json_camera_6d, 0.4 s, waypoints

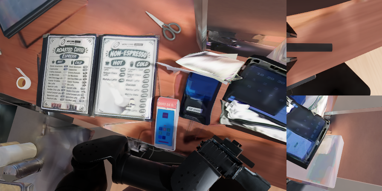R 405 118 499, -17 -90 40, 93 -29 -24, 107. L 279 179 774, 48 12 87, -56 81 20, 35. Camera 871, -23 -8 -97
{"right": {"position": [0.405, 0.118, 0.499], "rotation": [-0.329, -0.334, -0.883, 0.928, -0.287, -0.237], "gripper": 0.107}, "left": {"position": [0.279, 0.179, 0.774], "rotation": [0.678, 0.578, -0.454, -0.557, 0.807, 0.196], "gripper": 0.035}}

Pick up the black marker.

{"right": {"position": [0.406, 0.118, 0.499], "rotation": [-0.328, -0.333, -0.884, 0.929, -0.285, -0.237], "gripper": 0.107}, "left": {"position": [0.292, 0.182, 0.798], "rotation": [0.679, 0.576, -0.455, -0.555, 0.808, 0.194], "gripper": 0.034}}
